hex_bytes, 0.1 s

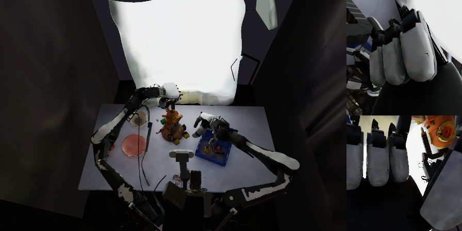R 109 1008 531, -84 53 -5, -15 -32 -94, 59, tips 31 117 77, 34 32 83, 22 77 10, 38 76 -3, 52 74 -17. L -36 948 678, 20 94 -28, 85 -2 53, 54, tips 31 -108 76, 32 -28 79, 21 -71 12, 36 -70 -1, 51 -70 -13. Camera 1200, -1 85 53, 100 2 0

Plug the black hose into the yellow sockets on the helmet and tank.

8008008008008008004DF8008008008008008008008008008008008008008008008087F6803800800800E3D800800800800800800800800800800800800800800800
